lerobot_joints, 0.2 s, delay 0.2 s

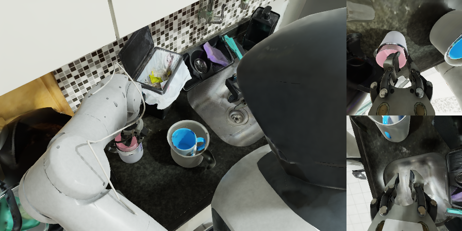R joints 28 -8 -25 -120 -7 -41 48, 338 -208 283, 10 56 -82, 99 -17 0, 27. L joints 137 70 -130 -91 -41 -3 -57, 425 133 271, -3 -4 -100, -71 -70 5, 16. Camera 22 272 1107, 42 -30 -86, -58 -81 0
{"right_j1.pos": 28.4, "right_j2.pos": -8.5, "right_j3.pos": -25.2, "right_j4.pos": -120.3, "right_j5.pos": -6.6, "right_j6.pos": -40.7, "right_j7.pos": 48.1, "right_grip.pos": 22, "left_j1.pos": 136.6, "left_j2.pos": 70.2, "left_j3.pos": -130.0, "left_j4.pos": -91.0, "left_j5.pos": -41.0, "left_j6.pos": -2.7, "left_j7.pos": -57.0, "left_grip.pos": 13}

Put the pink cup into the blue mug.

{"right_j1.pos": 28.4, "right_j2.pos": -8.5, "right_j3.pos": -25.2, "right_j4.pos": -120.3, "right_j5.pos": -6.6, "right_j6.pos": -40.7, "right_j7.pos": 48.1, "right_grip.pos": 22, "left_j1.pos": 134.1, "left_j2.pos": 69.5, "left_j3.pos": -130.7, "left_j4.pos": -91.1, "left_j5.pos": -42.2, "left_j6.pos": -3.3, "left_j7.pos": -59.6, "left_grip.pos": 0}
